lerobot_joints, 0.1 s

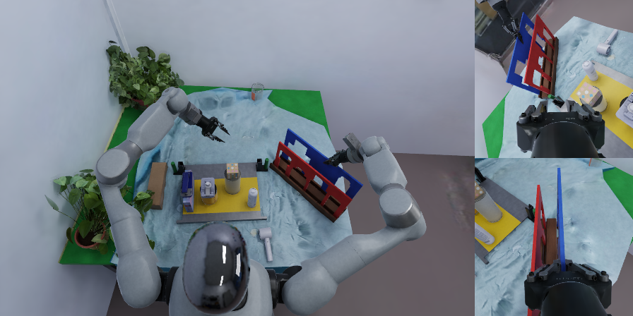R joints 62 39 -130 66 81 -17 -51, 597 -447 270, 36 34 -87, 70 -72 0, 8. L joints -41 -63 84 -52 -50 -28 70, 635 21 390, 1 -66 -75, -67 56 -50, 37. Camera -132 -40 1397, 55 1 -84, 2 -100 1
{"right_j1.pos": 61.8, "right_j2.pos": 39.2, "right_j3.pos": -130.5, "right_j4.pos": 65.9, "right_j5.pos": 81.3, "right_j6.pos": -17.5, "right_j7.pos": -51.4, "right_grip.pos": 8, "left_j1.pos": -40.6, "left_j2.pos": -63.1, "left_j3.pos": 83.6, "left_j4.pos": -52.4, "left_j5.pos": -50.0, "left_j6.pos": -28.1, "left_j7.pos": 70.4, "left_grip.pos": 36}

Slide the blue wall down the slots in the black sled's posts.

{"right_j1.pos": 67.4, "right_j2.pos": 39.3, "right_j3.pos": -131.1, "right_j4.pos": 68.6, "right_j5.pos": 80.1, "right_j6.pos": -20.3, "right_j7.pos": -51.2, "right_grip.pos": 0, "left_j1.pos": -40.6, "left_j2.pos": -63.1, "left_j3.pos": 83.6, "left_j4.pos": -52.4, "left_j5.pos": -50.0, "left_j6.pos": -28.1, "left_j7.pos": 70.4, "left_grip.pos": 37}
